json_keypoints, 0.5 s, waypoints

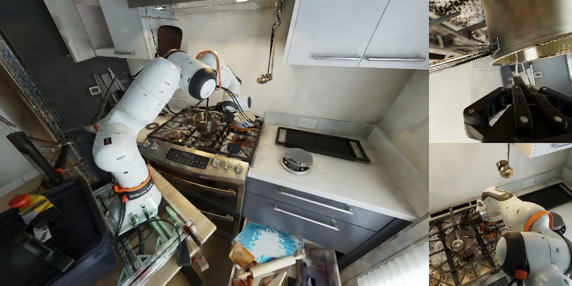R 650 253 189, -12 93 -33, -98 -6 19, 3. Camera -74 -518 648, 58 57 -59, 69 -73 -2
{"arm": {"points": [664.3, 141.3, 228.8, 660.8, 254.2, 186.5, 638.4, 252.8, 190.8]}}

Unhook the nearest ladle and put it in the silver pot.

{"arm": {"points": [668.0, 144.1, 218.6, 665.5, 256.7, 176.1, 645.6, 255.9, 179.7]}}
